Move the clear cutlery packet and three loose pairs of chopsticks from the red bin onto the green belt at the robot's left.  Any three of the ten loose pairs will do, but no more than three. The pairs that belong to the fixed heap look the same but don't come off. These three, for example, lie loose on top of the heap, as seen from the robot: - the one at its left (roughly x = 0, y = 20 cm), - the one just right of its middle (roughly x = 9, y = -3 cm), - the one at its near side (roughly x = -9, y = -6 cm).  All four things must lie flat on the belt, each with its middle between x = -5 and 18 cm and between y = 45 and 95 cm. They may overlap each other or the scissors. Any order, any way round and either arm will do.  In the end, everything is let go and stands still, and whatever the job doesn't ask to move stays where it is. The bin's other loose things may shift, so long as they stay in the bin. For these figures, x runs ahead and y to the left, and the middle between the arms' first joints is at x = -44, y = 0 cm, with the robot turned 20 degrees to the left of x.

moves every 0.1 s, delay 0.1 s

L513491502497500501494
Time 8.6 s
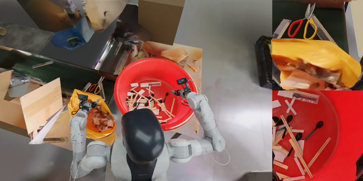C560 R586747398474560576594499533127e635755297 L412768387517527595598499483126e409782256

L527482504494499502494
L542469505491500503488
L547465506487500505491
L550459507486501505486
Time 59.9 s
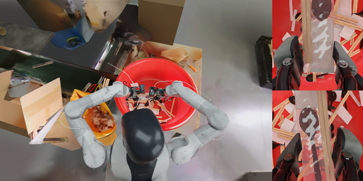C560 R533763389433572516506483598048e622701316 L514766386569571514505514401046e410704330

R500500501500501500529 L499499500500500500460
R508487500500503500524 L492495500
R517475500500506500507 L484491500
R516475501501505500500 L484491501
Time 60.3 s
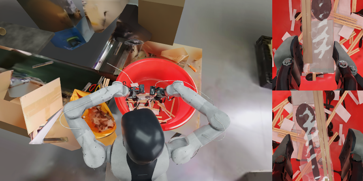C560 R535760389433572519510483598074e623700314 L512765386569571514505514401046e409704329

R520473500500506500500 L481480500
R528466500500509500500 L475469499
R529458503501509500500e512505479 L476459502
R526456503501509500500e509505484 L481458501e489493487
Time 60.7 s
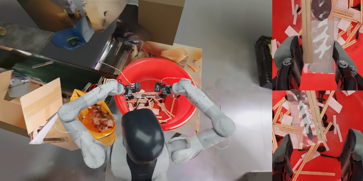C560 R544748389436572525520484597075e626699306 L504756385569571513505513401046e404701324

R513472502501505500500 L489473502e493499493
R503489501 L496489503
hold
hold
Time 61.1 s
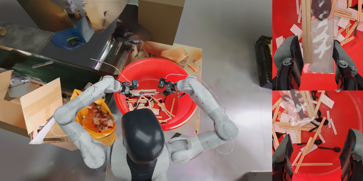C560 R549739390438572530526483595075e628700303 L500747385569571514505514401046e401700321

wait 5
L490498506499498500490
L479495510499497500490
L473495514500493499490
L473495514500489499490
L473497513499488500490
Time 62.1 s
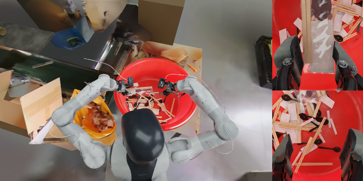C560 R549739390438572530526483595075e628700303 L492745389568571518513513402046e398700318

L474498511499488500490
L474499511500487499490e486509488
L474500511500487499490e487511488
L475501511499487499490
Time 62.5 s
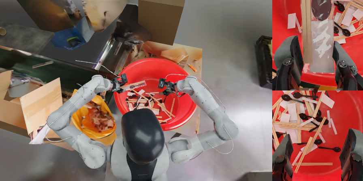C560 R549739390438572530526483595075e628700303 L480744395564570530531512406046e393702313

L475501511499487499490
L475502511499487499490
L475503511499487499490
L474504511499487500490
